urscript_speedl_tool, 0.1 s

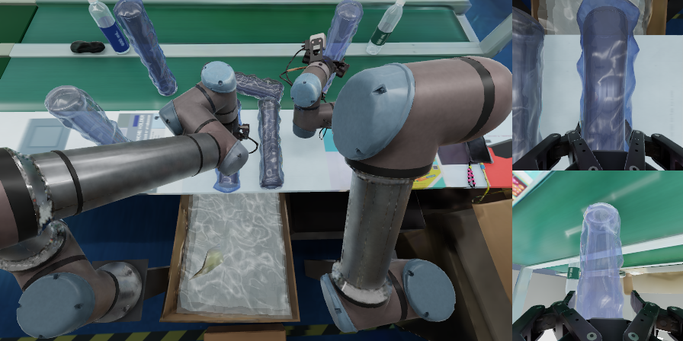R 276 576 662, 44 34 83, -88 0 47, 88. L -77 700 382, 0 100 1, -100 0 -3, 63. Camera 743, 2 93 36, 100 -3 0

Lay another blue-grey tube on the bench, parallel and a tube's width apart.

speedl(in_tool([0.007, 0.001, 0.058, 0.00, 0.00, 0.00]), a=5) # right
rq_move(0) # right
speedl(in_tool([-0.002, 0.005, 0.012, 0.00, 0.00, 0.00]), a=5) # left
rq_move(191) # left
